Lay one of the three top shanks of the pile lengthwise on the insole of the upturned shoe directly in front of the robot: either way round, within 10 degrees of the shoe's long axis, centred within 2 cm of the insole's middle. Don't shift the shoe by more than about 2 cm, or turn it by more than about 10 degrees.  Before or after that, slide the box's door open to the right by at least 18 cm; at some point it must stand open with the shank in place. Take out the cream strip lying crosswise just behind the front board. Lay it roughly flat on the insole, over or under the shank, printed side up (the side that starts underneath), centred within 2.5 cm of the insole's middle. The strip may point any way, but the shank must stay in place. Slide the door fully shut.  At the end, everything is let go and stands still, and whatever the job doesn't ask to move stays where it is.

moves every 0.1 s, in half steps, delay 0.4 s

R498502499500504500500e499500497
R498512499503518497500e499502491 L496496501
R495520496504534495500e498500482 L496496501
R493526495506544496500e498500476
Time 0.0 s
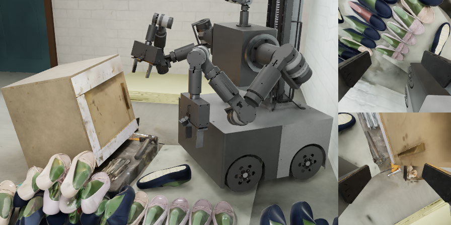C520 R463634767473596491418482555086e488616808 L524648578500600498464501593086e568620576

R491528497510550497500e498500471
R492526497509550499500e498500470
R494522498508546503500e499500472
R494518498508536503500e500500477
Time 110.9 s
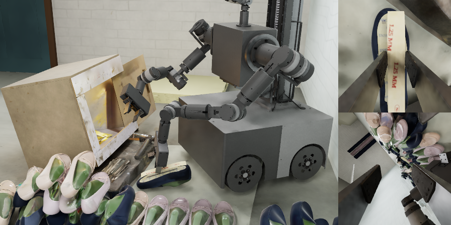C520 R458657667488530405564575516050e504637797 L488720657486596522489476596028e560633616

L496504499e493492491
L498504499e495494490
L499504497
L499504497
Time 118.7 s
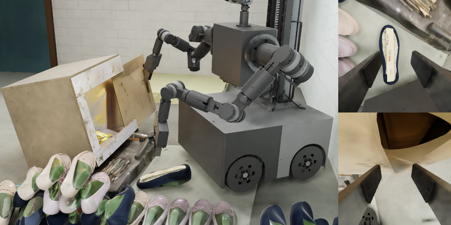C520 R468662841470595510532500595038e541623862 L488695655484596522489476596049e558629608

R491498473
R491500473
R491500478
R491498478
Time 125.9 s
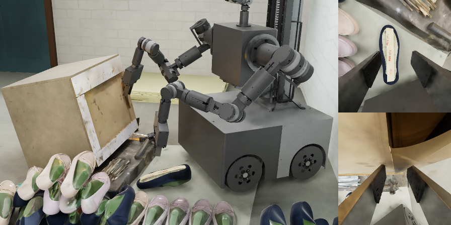C520 R444662767470595510532500595034e496629804 L488695655484596522489476596049e558629608

R499500497
R499500497
R498500495
R498500495
R499498497
R499500497
R498500495
R498500493
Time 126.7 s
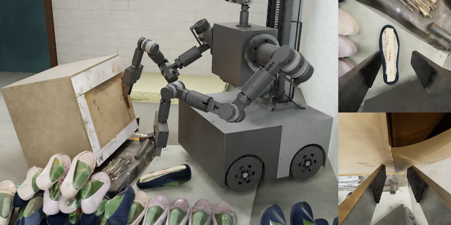C520 R443662766470595510532500595034e496629803 L488695655484596522489476596049e558629608

R498500493
R499500497
R499500497
R498500495
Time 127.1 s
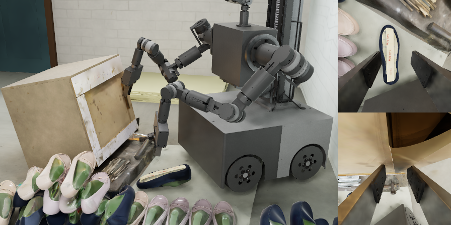C520 R443662765470595510532500595034e496628803 L488695655484596522489476596049e558629608

R498500495e503506486
R498500495e505506487
R498500493
R500500500
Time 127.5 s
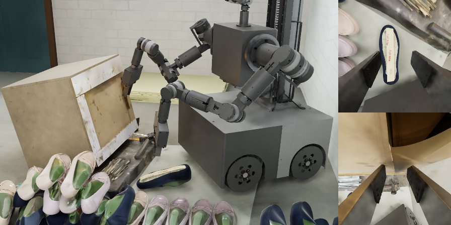C520 R443662765470595510532500595034e496628802 L488695655484596522489476596049e558629608

hold
hold
hold
hold
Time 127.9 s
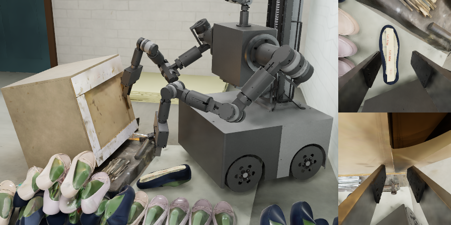C520 R443662765470595511532499595034e496629800 L488695655484596522489476596049e558629608

R524480494
R550462492
R553454487
R551452482
R529472489
R506494496
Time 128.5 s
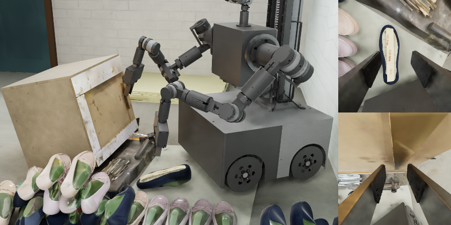C520 R448658763469595510532500595034e496629799 L488695655484596522489476596049e558629608

hold
hold
hold
hold
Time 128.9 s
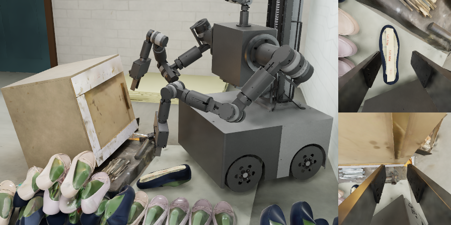C520 R455651761469595510531500595034e495628794 L488695655484596522489476596049e558629608

hold
hold
hold
hold
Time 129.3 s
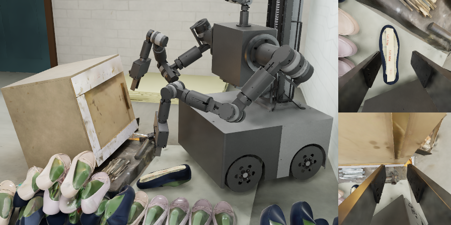C520 R455651761469595510531500595034e495628794 L488695655484596522489476596049e558629608

hold
hold
hold
hold
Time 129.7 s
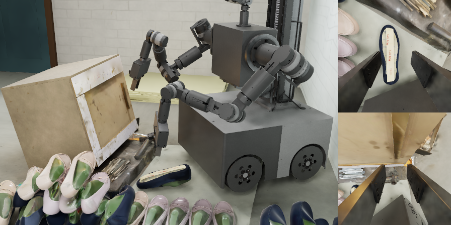C520 R455651761469595510531500595034e495628794 L488695655484596522489476596049e558629608

done
